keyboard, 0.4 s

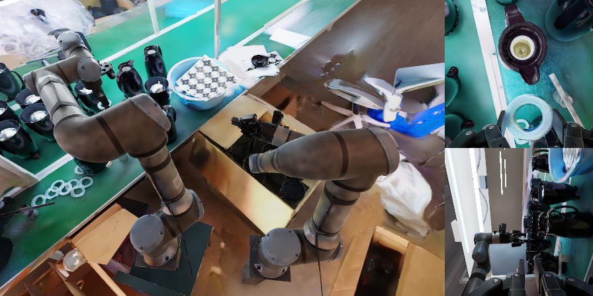R 66 724 623, -90 5 44, 5 100 -2, 16. L -521 790 772, 0 100 0, 63 0 -78, 62. Camera 1045, 2 83 56, 100 -2 0

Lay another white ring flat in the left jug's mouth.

L> d12 f8 w11 x10
